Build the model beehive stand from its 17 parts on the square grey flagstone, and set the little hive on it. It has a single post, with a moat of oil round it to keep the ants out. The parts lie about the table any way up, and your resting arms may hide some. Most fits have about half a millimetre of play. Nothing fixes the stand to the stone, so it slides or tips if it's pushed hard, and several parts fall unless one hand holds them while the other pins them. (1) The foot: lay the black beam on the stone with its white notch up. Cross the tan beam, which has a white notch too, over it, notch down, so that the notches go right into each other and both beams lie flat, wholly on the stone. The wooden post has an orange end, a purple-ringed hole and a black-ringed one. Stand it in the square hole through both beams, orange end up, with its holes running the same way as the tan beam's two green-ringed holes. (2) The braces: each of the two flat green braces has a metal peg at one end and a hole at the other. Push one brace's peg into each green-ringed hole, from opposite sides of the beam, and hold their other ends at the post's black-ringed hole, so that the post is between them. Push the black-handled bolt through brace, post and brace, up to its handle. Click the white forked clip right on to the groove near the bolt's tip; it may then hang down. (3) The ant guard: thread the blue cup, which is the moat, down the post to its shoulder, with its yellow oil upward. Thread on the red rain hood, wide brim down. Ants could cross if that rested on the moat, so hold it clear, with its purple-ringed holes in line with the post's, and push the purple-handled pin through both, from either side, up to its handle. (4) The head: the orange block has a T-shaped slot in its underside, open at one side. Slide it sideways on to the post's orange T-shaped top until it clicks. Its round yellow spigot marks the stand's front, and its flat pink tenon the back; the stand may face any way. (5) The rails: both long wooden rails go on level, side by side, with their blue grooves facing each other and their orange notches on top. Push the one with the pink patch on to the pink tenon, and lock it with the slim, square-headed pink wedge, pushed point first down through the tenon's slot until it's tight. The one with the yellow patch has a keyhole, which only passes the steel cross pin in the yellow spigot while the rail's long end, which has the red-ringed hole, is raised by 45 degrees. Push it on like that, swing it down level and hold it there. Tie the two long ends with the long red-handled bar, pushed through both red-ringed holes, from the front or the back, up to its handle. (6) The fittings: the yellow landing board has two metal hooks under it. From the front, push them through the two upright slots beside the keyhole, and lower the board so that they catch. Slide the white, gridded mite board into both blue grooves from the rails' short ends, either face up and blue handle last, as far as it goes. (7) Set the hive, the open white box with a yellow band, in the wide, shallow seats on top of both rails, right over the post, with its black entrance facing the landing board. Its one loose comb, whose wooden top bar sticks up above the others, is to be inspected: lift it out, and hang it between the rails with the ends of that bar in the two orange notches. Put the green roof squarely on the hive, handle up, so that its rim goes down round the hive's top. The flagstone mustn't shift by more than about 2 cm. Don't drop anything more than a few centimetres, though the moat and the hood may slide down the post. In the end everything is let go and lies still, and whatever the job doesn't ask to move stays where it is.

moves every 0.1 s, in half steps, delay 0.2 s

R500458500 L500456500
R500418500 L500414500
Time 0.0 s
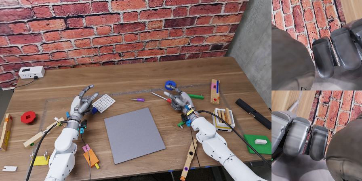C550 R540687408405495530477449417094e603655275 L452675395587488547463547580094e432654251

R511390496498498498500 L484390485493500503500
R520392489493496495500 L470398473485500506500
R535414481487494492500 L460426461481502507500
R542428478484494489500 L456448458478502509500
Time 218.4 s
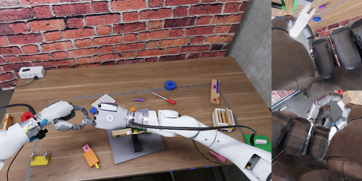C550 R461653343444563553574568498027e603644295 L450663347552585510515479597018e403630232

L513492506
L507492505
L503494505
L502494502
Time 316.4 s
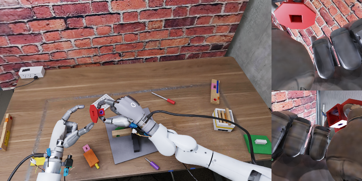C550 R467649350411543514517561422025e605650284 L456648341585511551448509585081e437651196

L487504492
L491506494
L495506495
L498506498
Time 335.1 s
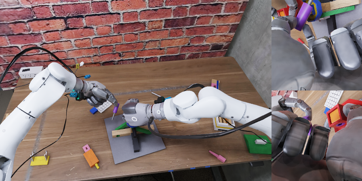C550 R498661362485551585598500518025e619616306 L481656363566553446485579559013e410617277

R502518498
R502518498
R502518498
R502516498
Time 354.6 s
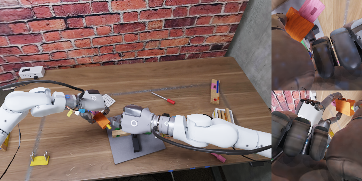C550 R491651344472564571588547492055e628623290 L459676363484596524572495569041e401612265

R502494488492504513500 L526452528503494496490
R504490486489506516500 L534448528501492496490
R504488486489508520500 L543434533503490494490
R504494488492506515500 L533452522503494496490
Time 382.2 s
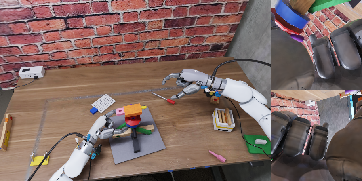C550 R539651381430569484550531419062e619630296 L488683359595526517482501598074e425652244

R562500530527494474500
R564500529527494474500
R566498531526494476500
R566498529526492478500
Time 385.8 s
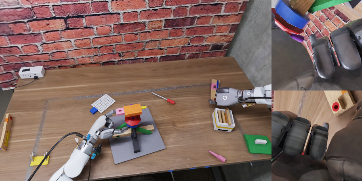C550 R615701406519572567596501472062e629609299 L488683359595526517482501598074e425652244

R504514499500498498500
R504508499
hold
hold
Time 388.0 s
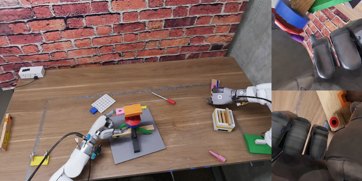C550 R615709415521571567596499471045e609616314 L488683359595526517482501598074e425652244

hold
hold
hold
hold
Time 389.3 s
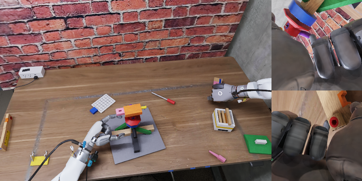C550 R612701413527573562594495466045e623609306 L484681350595523519480500598074e421650236

R447470489493502495490 L491494454
R451470490493504495490 L495486459503494494485
R451470480487514492490 L494472452506490491485
R429462476485514492490 L493468440506488489494
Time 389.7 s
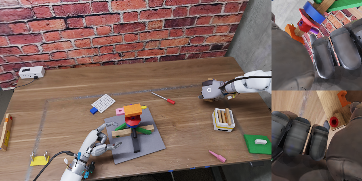C550 R600696409533577554591487462045e626604305 L482678339595519522477499597071e418648227

R449470490493506495490 L497484459503492492500
R451474488492506497490 L503482470503490492500
R451474480489514494490 L504472474506484491500
R429466474487516494490 L511466469506482489500
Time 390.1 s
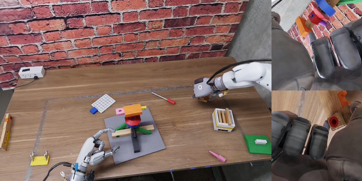C550 R591691405542580544587479455045e625602306 L480673331595513530470497595060e418646218

R451472488492508497490 L507482479503488492500
R459476487494508499490 L512484488503488492500
R453474476490516500490 L515480492505482493500
R434468471488516502490 L524476490508480491500
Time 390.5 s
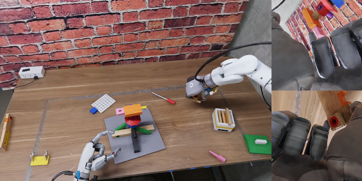C550 R581686400548582533581473449045e622602309 L482668327592506540461495592060e421647211

R458478485494508501490 L513486492503488494500
R464478486495510503490 L519490497503486494500
R454474472491514507490 L526488500505480495500
R439470464490514511490 L539484498505480493500
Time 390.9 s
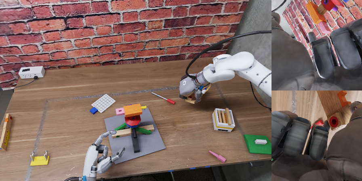C550 R571682395549585521576470443045e621602310 L485664325587501550451493587060e428650206

R463482478495508505490 L524490500503488494500e568522470
R467482476495508507490 L532496501503486496500e583524473
R459478465492512513490 L538500506505478497500
R446472459491512517490 L552502506505476495500
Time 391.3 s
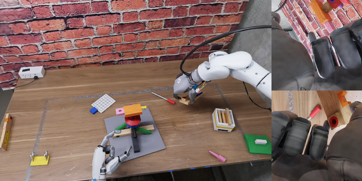C550 R562677389545588512573471438045e622602310 L492661325581496559441491581060e439654202

R468482475496506512490 L536502506501486496500e585514489
R468484473496506512490e512510486 L515502505e563506486
R460478461493508517490e516510478 L494506501
R447472453492508523490 L496508499
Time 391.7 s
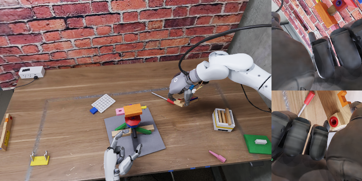C550 R554673383537593504571475434045e624602307 L499660326574493567433490573060e454658200

R468482473496504514490 L500504500
R468482471498504514490 Le529500495
R458476459495506519490 Le535500494
R451470452494504523490 L498504500
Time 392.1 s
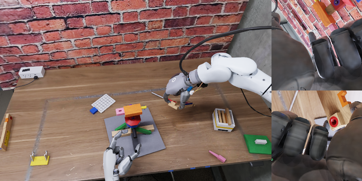C550 R546668375525597498570480431045e627603304 L499661326573493568432491573060e458658198

R469482469496502514490 L498506500
R471482469496502514490 L502504500
R460476459495504519490 L502504500
R451472452495504521490 Le521500497
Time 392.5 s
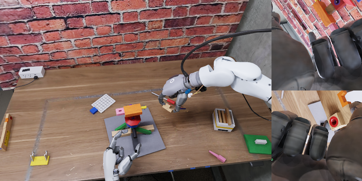C550 R539664368513599494570487429045e631603300 L499661326573493568432491573060e462658197

R469484467496502514490 Le523500498
R469482467496500514490e509510483 L496502499
R462474459495502519490e512510478 L496504499
R451468450494500523490
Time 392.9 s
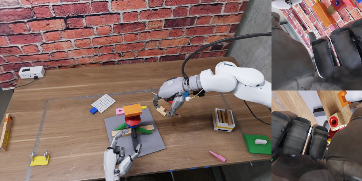C550 R531659360501599490569492428045e633602296 L499661327573493568432491573060e464658197

R471482467498500514490
R471484467498500512490
R462476459495502517490
R452468446495500521490 Le512500500
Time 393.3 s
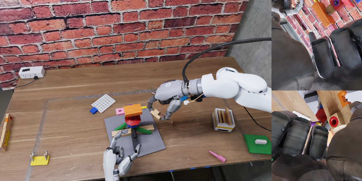C550 R524655353488598487569498427045e635603292 L499661326573493568432491573060e465657197

R471482465496500512490e504512486 Le514500500
R471482465496500510490e502516488
R460474459495500515490
R454468448495498517490
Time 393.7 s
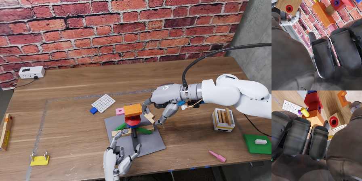C550 R517650345478596483568503427045e637603289 L499661327573493568432491573060e466657197

R471480465498498512490
R476484472498500510490
R478484474497500508490e499516492
R478484472499498508490e499522494
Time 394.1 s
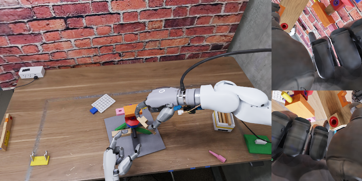C550 R510645338468593481567508426045e637604287 L499661326573493568432491573060e466657197

R480486476499500508490
R485488481
R486490484499498504490
R488490488e496522497
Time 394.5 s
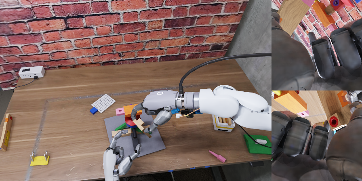C550 R507643333465591479567509426045e638606286 L499661326573493568432491573060e466657197

R487492490499500506490e495526495
R488490488
R490492488
R491492492
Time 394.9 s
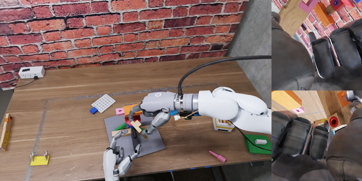C550 R505641331463590479567510426045e637609285 L499661326573493568432491573060e466657197

R494496497e494520497
R498496500e496518497
R498498502
hold
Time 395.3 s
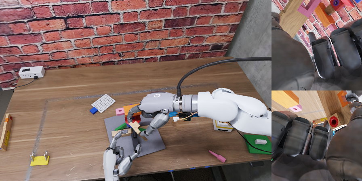C550 R504641329462590479567511426045e637610285 L499661326573493568432491573060e466657197

hold
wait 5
L508500513502502500500
L512500524
L516498529504502499500
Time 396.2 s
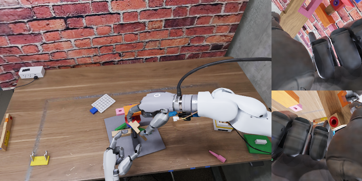C550 R503640330462590479567511426045e636611285 L499662327573494568432491573060e466658197

L511498518
L510496514
L510496512
L512496512
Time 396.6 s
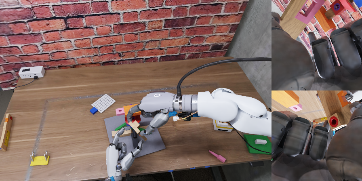C550 R503640330462590479567511426045e636611285 L501662331574492567433490573060e467659201

L509498509
L511498510
L510498512
L510498512
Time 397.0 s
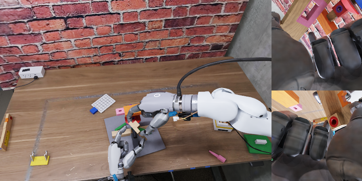C550 R503640330462590479567511426045e636611285 L503661332574492567433490573060e468660203

L507498507500500500460
L503498505500500500460
L502498502500500500460
L502498502500500500460
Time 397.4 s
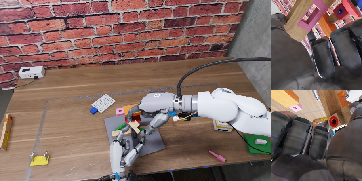C550 R503640330462590479567511426045e636611285 L504661334574492567433490573043e469660204

L502500502500500500460
hold
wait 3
R500500498500500502519
R500500498500500502519
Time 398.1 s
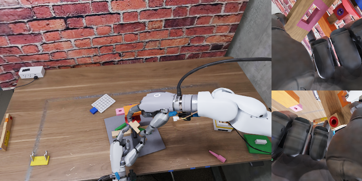C550 R503640330462590479567511426045e636611285 L504661334574492567433490573043e469660204

R500500498500498502517
hold
R504502503
hold
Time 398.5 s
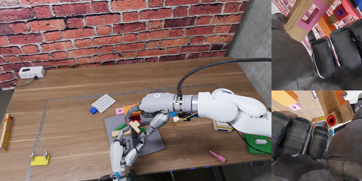C550 R503640329461589479567512427059e637611285 L505662334574492567433490573043e469660204

hold
R509484508
R516466511
R521454518
R523452518e503498496
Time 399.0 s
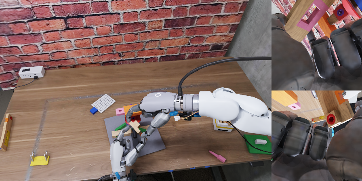C550 R504638329460589477567511427059e637611284 L505661334574492567433490573043e469660204

R514472512e498510498
R505488507
hold
hold
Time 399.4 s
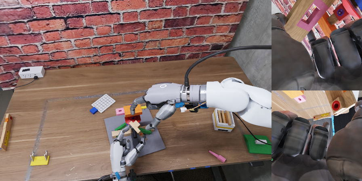C550 R507631332461589479567512427059e638609284 L505661334574492567433490573043e469660204

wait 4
R501490516492508511500 L479492491487508494490
R502480535484514524500 L460486481474514488490
R506492548481518527500e496546477 L455482477468516487490
R506506550481518527500e490562474 L463482480468518487490
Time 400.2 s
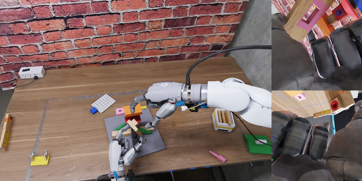C550 R507629333455586476564513424059e638610283 L502661334576494564435497576043e467659201

R505516545479518529500 L464480486470518487490
R507522546479518529500 L465480490470518487490
R507536546479518529495 L466482495469518489490
R505546543479518529495 L466480497469518489490
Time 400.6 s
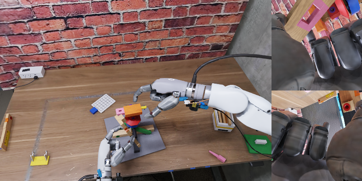C550 R508629343436572473552514416059e636620278 L494658331583499555446522581043e459652188

R505560543479518529500 L467480503469518489490
R505568543479518529500 L467480505469518491490
R506574539480516525500 L470480509471518491490
R504576537482514523500 L472478512475516494490
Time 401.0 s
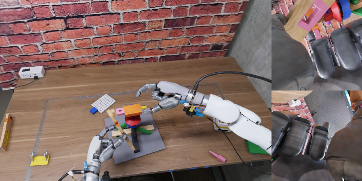C550 R509637352419552473538512408057e632631274 L488656331590502544460546579043e451648184

R501558529487510518500 L478480511482512497490
R502562525487510516500 L480482513484510497490
R502566527487512516500 L481486515481512495490
R502578527485512516500 L479484517481512495490
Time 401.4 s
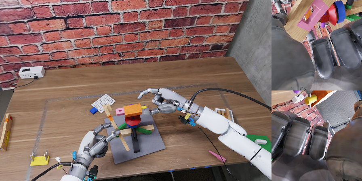C550 R509649358410536476529508404057e624642271 L483654333594504534471562573043e443649189

R502550514492506509500 L474482524477514494490
R501520506 L473484528471516493490
R501498504 L467482539470516495490
R499496504 L467482543470516495490
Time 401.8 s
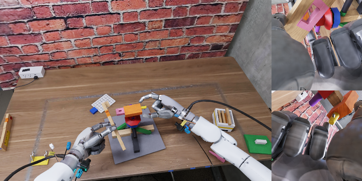C550 R510660362406527479523503403057e618648270 L480654336597503524482576562043e436652201

L470486550470514497490
L471488554468514497490e429468638
L477492557468514497490e401426622
L474506559466512499490
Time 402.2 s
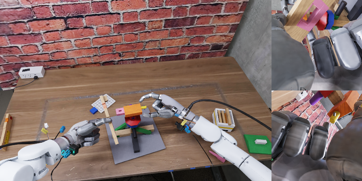C550 R510660362406526479522503403057e618648270 L476653342599503512492590544043e426653226

L480520560462512500490
L489520557464512500490e440400608
L489514541477506502490e460424571
L495516532484504501490
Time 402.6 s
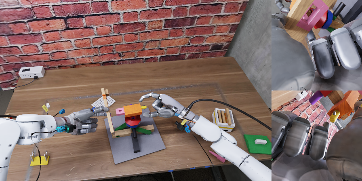C550 R510660363406526479522504403057e617648270 L473654352600501502498598521043e411638248

L504520523484506499490
L506516523486504498490e497466546
L507510519488504498490
L502510512492502501490
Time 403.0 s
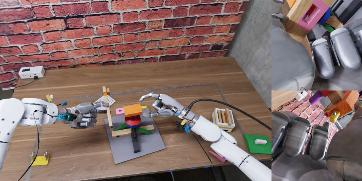C550 R510660362406527479523504403057e617648270 L472658359600502499498600509043e407628259

L509504508
L516500503e487472506
L518500501e483466505
L512506502498502502490
